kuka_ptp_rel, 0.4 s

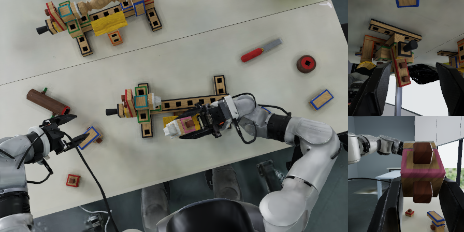R joints -63 -59 91 -5 93 -50 58, 219 0 219, -11 91 40, 99 12 0, 31. L joints -97 97 -108 15 112 2 66, 288 238 137, 29 -65 -71, 91 42 -1, 49. Camera 146 32 834, 16 -4 -99, -22 -98 0

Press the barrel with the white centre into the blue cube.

R: GRIP(0.0)
L: PTP_REL {A1 6.82, A2 0.70, A3 -3.61, A4 1.11, A5 -1.34, A6 8.48, A7 -4.28}
L: GRIP(50.3)
